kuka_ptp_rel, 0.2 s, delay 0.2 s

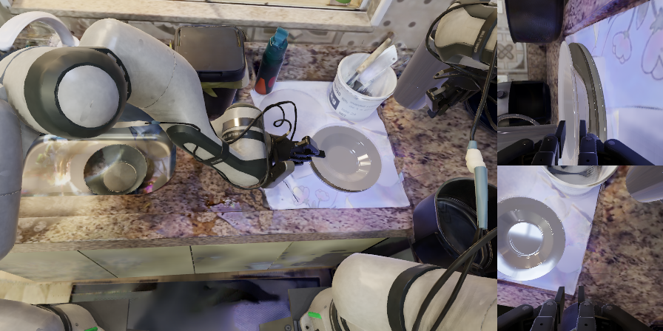R joints -21 -15 -6 -137 -8 125 -37, 413 -533 285, 2 -10 -99, 24 -96 10, 19. L joints -12 56 -40 -103 -114 150 -100, 419 -317 65, 4 -94 -33, -1 33 -95, 20. Camera -16 0 844, 46 -13 -88, -7 -99 11

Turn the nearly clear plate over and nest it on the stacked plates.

R: GRIP(18.7)
L: PTP_REL {A1 1.96, A2 -1.58, A3 -0.08, A4 -2.73, A5 0.67, A6 -0.77, A7 -0.10}
L: GRIP(18.5)
